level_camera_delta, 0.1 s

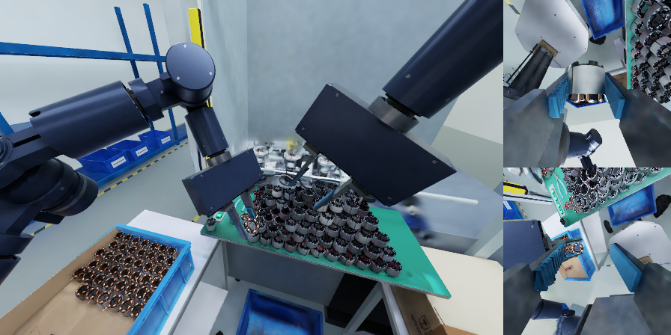R 99 195 244, -39 89 25, 69 46 -56, 52. L -6 308 261, 37 88 -30, 64 0 77, 35. Base. Camera 739, 0 51 86, 100 0 0

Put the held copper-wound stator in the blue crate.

R500500500500500500499 L475516508500506501465 B500500500
